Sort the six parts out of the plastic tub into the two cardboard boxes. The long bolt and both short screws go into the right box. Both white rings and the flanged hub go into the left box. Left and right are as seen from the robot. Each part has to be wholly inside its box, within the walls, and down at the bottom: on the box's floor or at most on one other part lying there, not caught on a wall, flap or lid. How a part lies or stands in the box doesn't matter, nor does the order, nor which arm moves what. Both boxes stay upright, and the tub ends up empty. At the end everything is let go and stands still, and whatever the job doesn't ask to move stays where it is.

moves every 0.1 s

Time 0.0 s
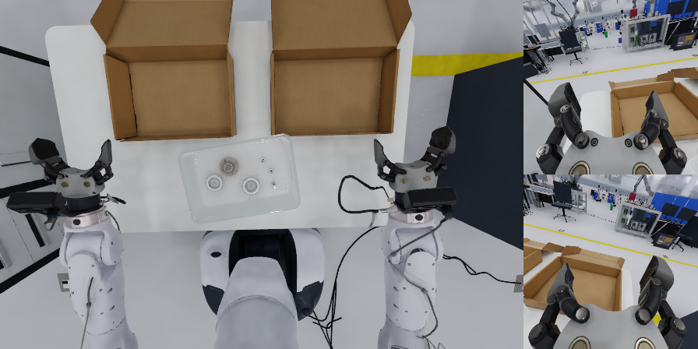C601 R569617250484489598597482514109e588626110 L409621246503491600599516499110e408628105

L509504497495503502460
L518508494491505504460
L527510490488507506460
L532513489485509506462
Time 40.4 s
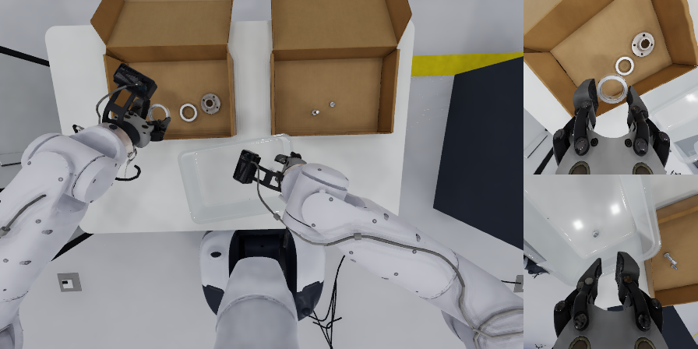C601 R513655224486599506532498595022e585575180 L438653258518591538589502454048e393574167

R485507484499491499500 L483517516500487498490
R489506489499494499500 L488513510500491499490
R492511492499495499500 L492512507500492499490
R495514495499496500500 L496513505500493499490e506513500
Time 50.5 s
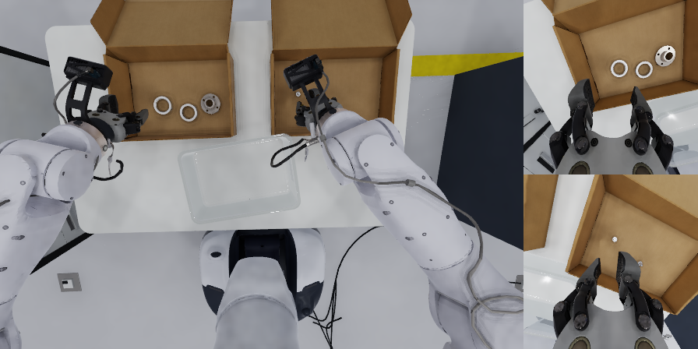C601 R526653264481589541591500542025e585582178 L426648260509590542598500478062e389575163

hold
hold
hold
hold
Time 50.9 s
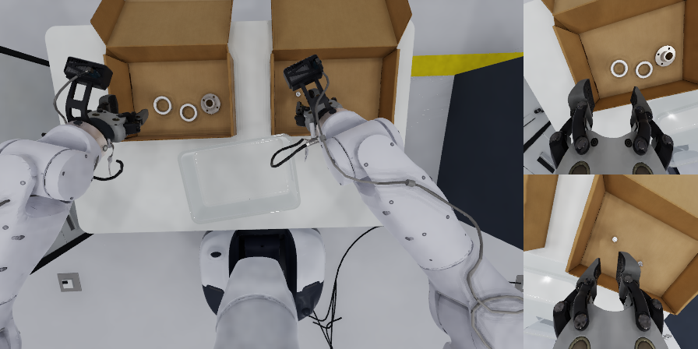C601 R526653264481589541591500542025e585582178 L426648260509590542598500478062e389575163

hold
hold
hold
hold
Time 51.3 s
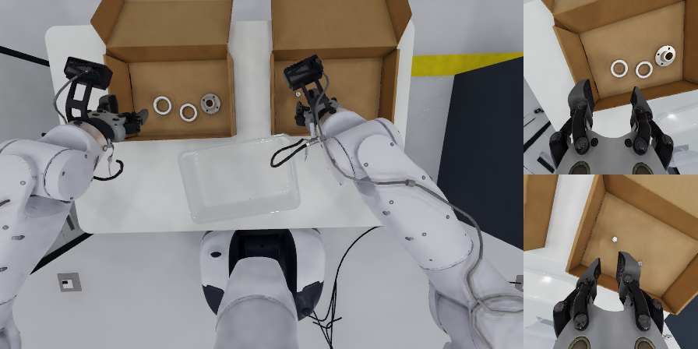C601 R526653264481589541591500542025e585582178 L426648260509590542598500478062e389575163

done
